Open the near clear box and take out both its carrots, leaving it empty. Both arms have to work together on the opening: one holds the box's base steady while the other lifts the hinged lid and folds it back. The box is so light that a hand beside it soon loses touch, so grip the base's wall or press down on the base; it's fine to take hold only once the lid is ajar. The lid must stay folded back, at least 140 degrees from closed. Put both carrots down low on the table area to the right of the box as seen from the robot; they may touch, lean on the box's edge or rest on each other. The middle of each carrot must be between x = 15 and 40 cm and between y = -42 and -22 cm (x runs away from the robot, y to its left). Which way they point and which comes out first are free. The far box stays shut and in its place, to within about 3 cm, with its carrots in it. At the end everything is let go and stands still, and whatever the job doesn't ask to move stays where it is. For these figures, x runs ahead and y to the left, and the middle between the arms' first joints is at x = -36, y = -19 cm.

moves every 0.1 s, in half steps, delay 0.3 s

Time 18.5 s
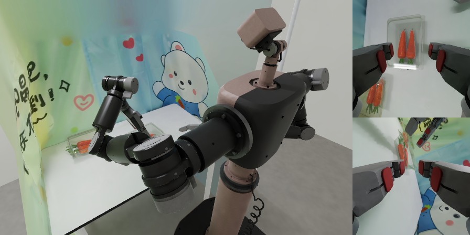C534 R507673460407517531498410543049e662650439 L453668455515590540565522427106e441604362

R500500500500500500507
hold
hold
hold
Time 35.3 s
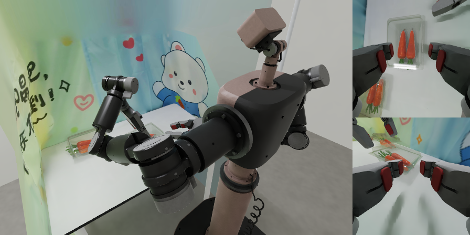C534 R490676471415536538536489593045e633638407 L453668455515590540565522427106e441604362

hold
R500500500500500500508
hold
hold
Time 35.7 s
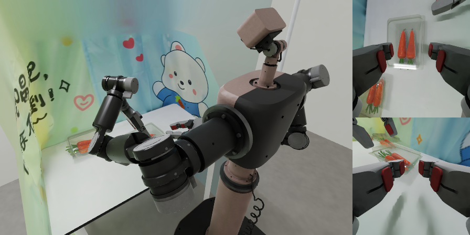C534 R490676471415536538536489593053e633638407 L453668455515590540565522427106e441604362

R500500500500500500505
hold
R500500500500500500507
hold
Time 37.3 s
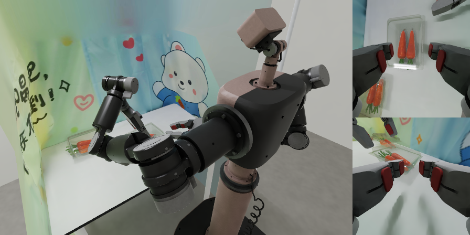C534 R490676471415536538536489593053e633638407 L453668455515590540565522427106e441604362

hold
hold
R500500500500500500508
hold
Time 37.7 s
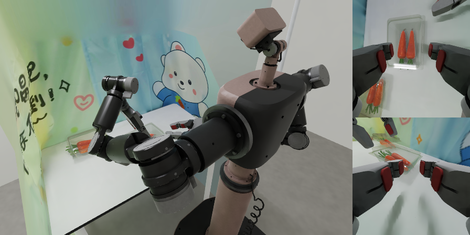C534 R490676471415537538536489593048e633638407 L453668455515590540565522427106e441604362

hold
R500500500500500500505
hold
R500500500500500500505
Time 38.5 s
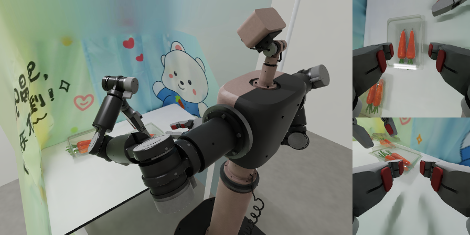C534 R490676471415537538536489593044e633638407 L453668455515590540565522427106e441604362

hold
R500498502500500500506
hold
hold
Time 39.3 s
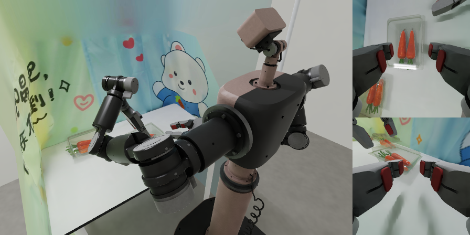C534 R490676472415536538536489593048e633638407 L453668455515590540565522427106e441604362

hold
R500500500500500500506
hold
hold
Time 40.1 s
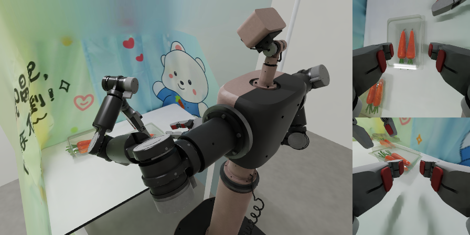C534 R490676472415536538536489593044e633638407 L453668455515590540565522427106e441604362

hold
R500500500500500500506
hold
hold
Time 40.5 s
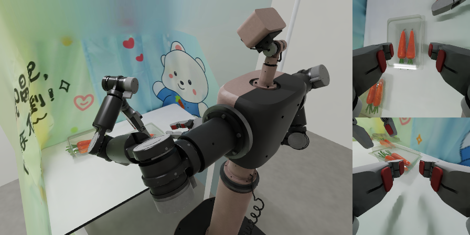C534 R490676472415536538536489593053e633638407 L453668455515590540565522427106e441604362

hold
hold
R500500500500500500507
hold
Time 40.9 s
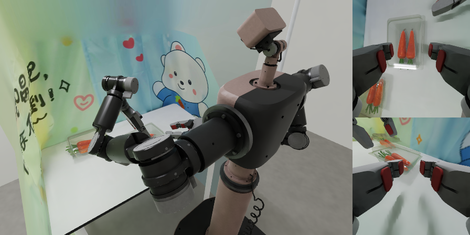C534 R490675472415536538536489593044e633638407 L453668455515590540565522427106e441604362

hold
R500500500500500500507
hold
hold
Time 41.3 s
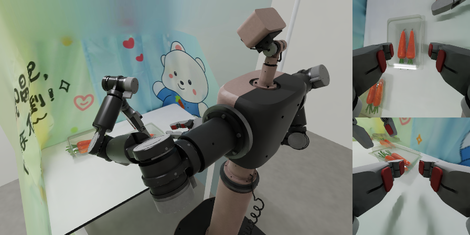C534 R490675472415536538536489593052e633638407 L453668455515590540565522427106e441604362

hold
hold
R500500500500500500508
hold
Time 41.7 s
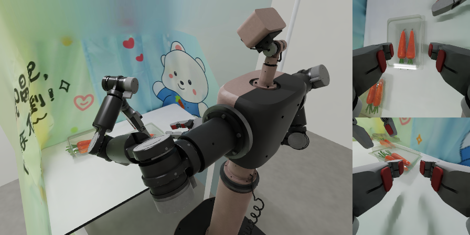C534 R490675472415536538536489593044e633638407 L453668455515590540565522427106e441604362

hold
R500500500500500500508
hold
hold
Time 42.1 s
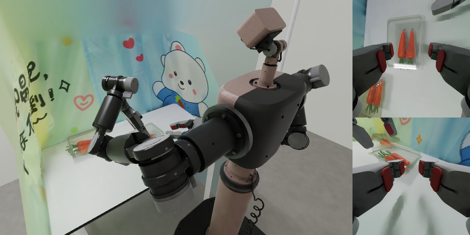C534 R490675472415536538536489593049e633638407 L453668455515590540565522427106e441604362

hold
hold
R500500500500500500506
hold
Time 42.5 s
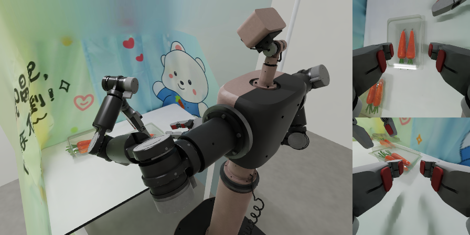C534 R490675472415536538536489593045e633638407 L453668455515590540565522427106e441604362

hold
R500502500500500500508 L506504499509496502500
L512510497517492504500
L517524492525488508500
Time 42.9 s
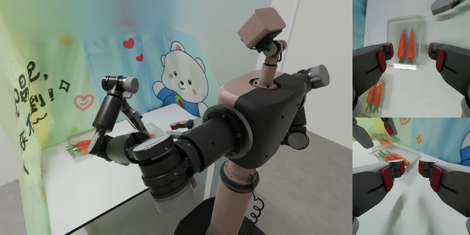C534 R490675472415536538536489593049e633638407 L453668455515590540565522427106e440606361

R500500500500500500505 L519528491528486512500
L521534493527486518500
R500500500500500500506 L519538495526486524500
L518536500519490526500
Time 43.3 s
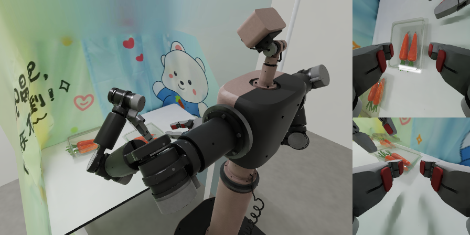C534 R490676472415536538536489593049e633638407 L455669456507583555568536436106e441618352

L510536506511492528500e583576494
R500500500500500500508 L502522516504494524500e578554518
L502520516496496517500
L493502520499498515500
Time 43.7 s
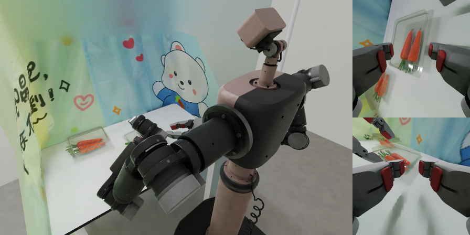C534 R490676472415536538536489593053e633638407 L456676457483570569563561453106e451637343

R500500500500500500505 L488494519505498513500e540522505
L490490511504498507500e546524501
R500500500500500500505 L500492502
L499486504
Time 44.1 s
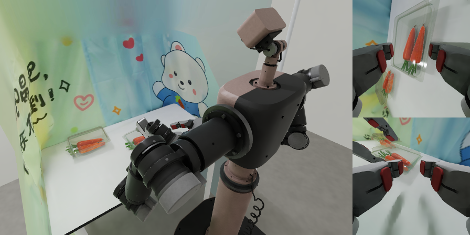C534 R490676472415536538536489593049e633638407 L455678460474569568557567453106e460642346

L497484505e529508511
R500500500500500500507 L495484503e540512511
L499486504
L497482505
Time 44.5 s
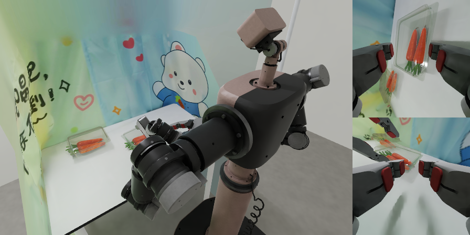C534 R490676472415536538536489593053e633638407 L454675462473568568556569454106e466645348

R500500500500500500507 L495480505e527502516
L494478508e534502521
L496478507
L494472508
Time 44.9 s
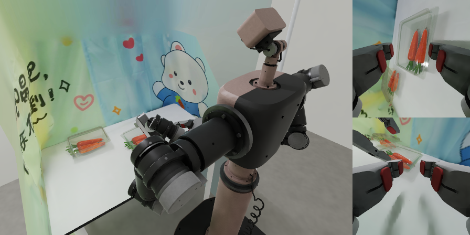C534 R490676472415536538536489593049e633638407 L453672462473568568556569454106e470645351

L490468511502500501500
R500500500500500500508 L490466511505500503500e525496519
L494466508505500503500e533500519
L494468508504498501500
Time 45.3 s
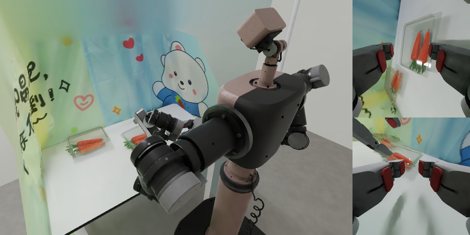C534 R490676471415536538536489593053e633638407 L452666464473567569556569455106e474644356

R500500500500500500507 L492466510505498503500
L490466511505498505500
L490468511
L494480508e510492514
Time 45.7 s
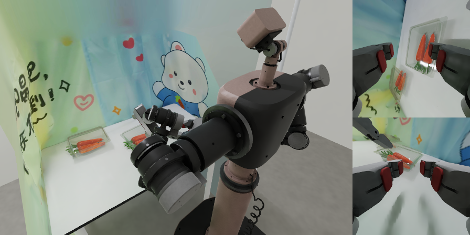C534 R490676471415536538536489593046e633638407 L450659466471565571555572457106e477643360

L497492503e512500505
R500500500500500500506
hold
hold
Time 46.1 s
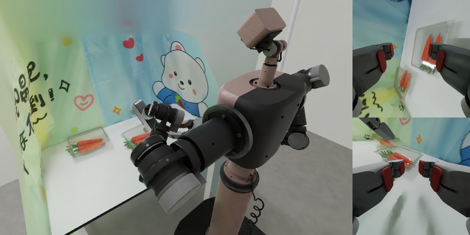C534 R490676471415536538536489593053e633638407 L449654468470563572554573459106e478641362

R500500500500500500509
hold
hold
hold
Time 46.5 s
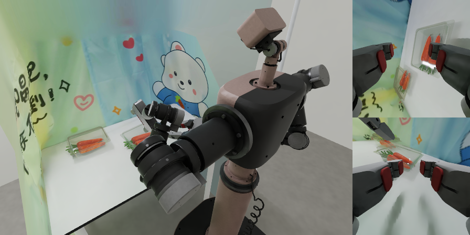C534 R490676471415536538536489593047e633638407 L449655468470563572554573459106e478641363

hold
R500500500500500500506
hold
hold
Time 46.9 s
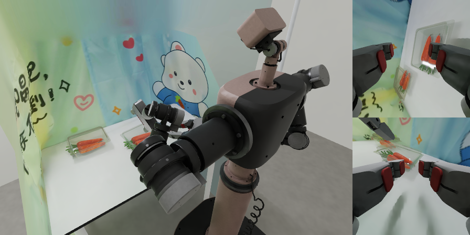C534 R490676471415536538536489593049e633638407 L449655468470563572554573459106e478641363

R500500500500500500508
hold
hold
hold
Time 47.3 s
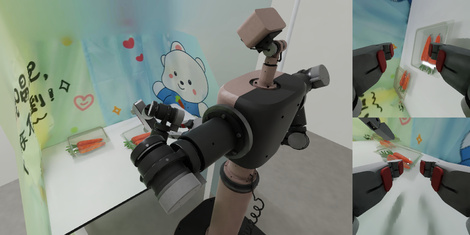C534 R490676471415536538536489593047e633638407 L449655468470563572554573459106e478641363

hold
R500500500500500500505
hold
hold
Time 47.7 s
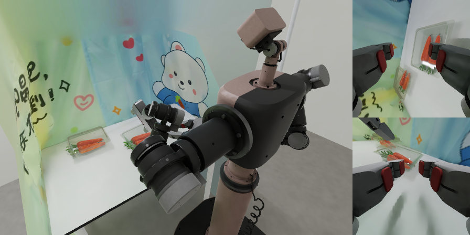C534 R490676472415536538536489593049e633638407 L449655468470563572554573459106e478641362

R500500500500500500509
hold
hold
R500500500500500500506
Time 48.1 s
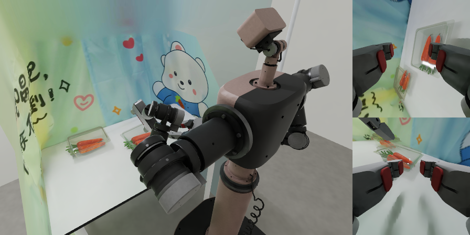C534 R490676472415536538536489593050e633638407 L449655468470563572554573459106e478641362

hold
R500500500500500500505
hold
hold
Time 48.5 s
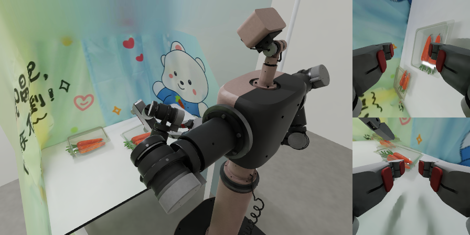C534 R490676471415536538536489593053e633638407 L449655468470563572554573459106e478641362

R500500500500500500508
hold
hold
hold
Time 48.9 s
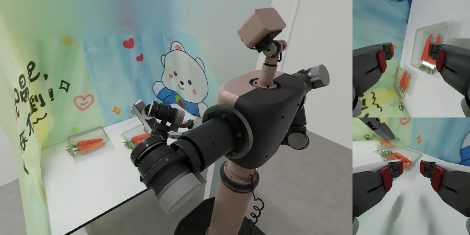C534 R490676472415536538536489593046e633638407 L449655468470563572554573459106e478641362

hold
R500500500500500500507
hold
hold
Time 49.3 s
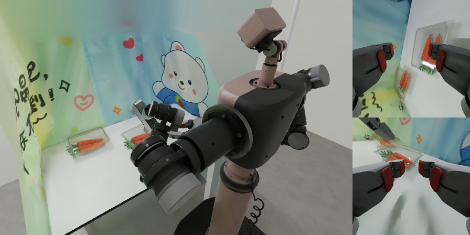C534 R490676472415536538536489593053e633638407 L449655468470563572554573459106e478641362

R500500500500500500509
hold
hold
R500500500500500500505
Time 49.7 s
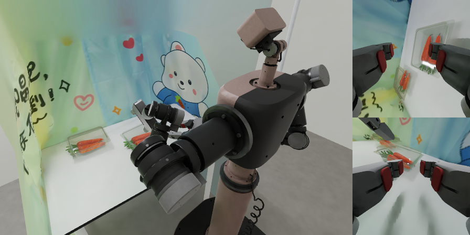C534 R490676471415536538536489593047e633638407 L449655468470563572554573459106e478641362

hold
R500500500500500500506
hold
hold
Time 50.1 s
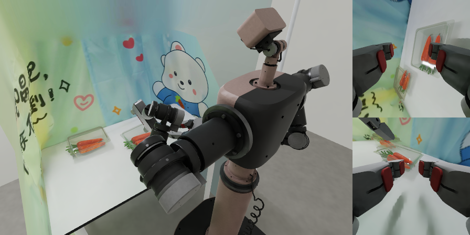C534 R490676472415536538536489593053e633638407 L449655468470563572554573459106e478641362

R500500500500500500508
hold
hold
hold
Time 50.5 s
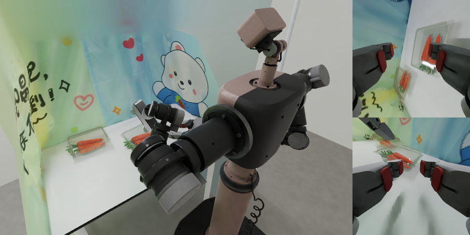C534 R490676472415536538536489593047e633638407 L449655468470563572554573459106e478641362

hold
R500500500500500500507
hold
hold
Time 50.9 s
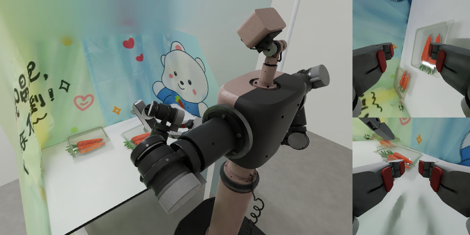C534 R490676472415536538536489593053e633638407 L449655468470563572554573459106e478641362

R500500500500500500507
hold
hold
hold
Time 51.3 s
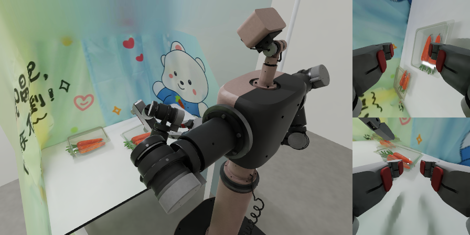C534 R490676472415536538536489593047e633638407 L449655468470563572554573459106e478641362

hold
R500500500500500500506
hold
hold
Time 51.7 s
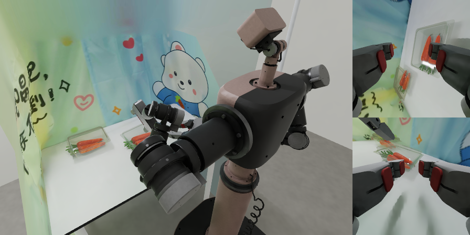C534 R490676472415536538536489593049e633638407 L449655468470563572554573459106e478641362

R500500500500500500508
hold
hold
R500500498500500500505
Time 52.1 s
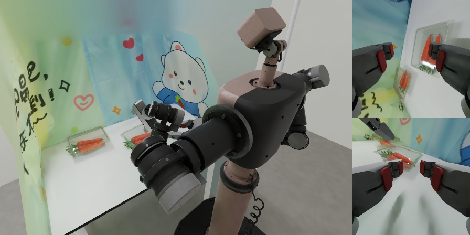C534 R490676472415536538536489593050e633638407 L449655468470563572554573459106e478641362

hold
R500500500500500500505
hold
hold
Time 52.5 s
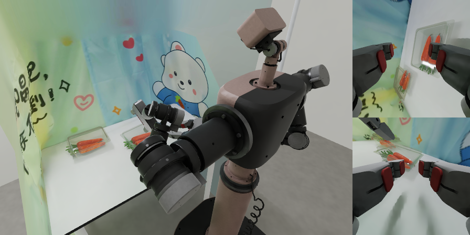C534 R490676471415537538536489593052e633638407 L449655468470563572554573459106e478641362

R500500500500500500508
hold
hold
R500500500500500500506
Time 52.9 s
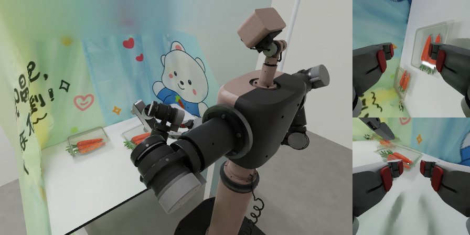C534 R490676471415537538536489593051e633638407 L449655468470563572554573459106e478641362

hold
hold
hold
hold
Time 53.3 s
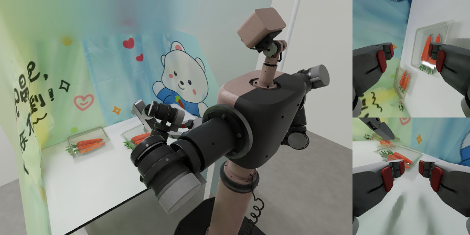C534 R490676471415537538536489593053e633638407 L449655468470563572554573459106e478641362

R500500500500500500508
hold
hold
R500500500500500500507
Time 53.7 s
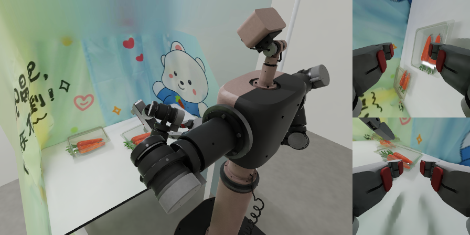C534 R490676471415537538536489593048e633638407 L449655468470563572554573459106e478641362

hold
hold
hold
hold
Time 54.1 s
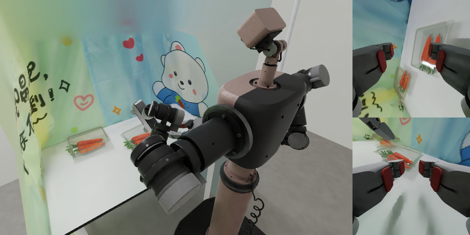C534 R490676471415537538536489593052e633638407 L449655468470563572554573459106e478641362

R500500500500500500507
hold
hold
R500500500500500500507
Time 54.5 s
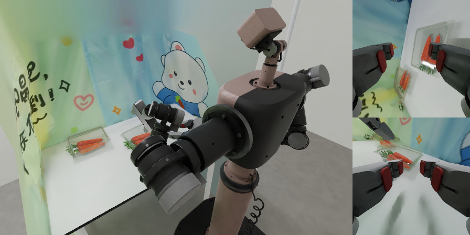C534 R490676471415537538536489593051e633638407 L449655468470563572554573459106e478641362

hold
hold
hold
hold
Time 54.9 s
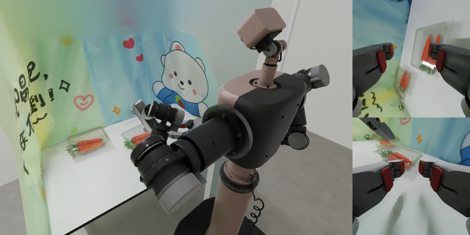C534 R490676471415537538536489593048e633638407 L449655468470563572554573459106e478641362

R500500500500500500506
hold
hold
R500500500500500500509
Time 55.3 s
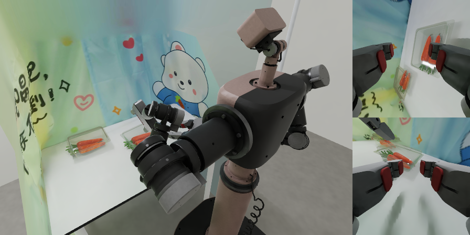C534 R490676471415537538536489593051e633638407 L449655468470563572554573459106e478641362

hold
hold
hold
hold
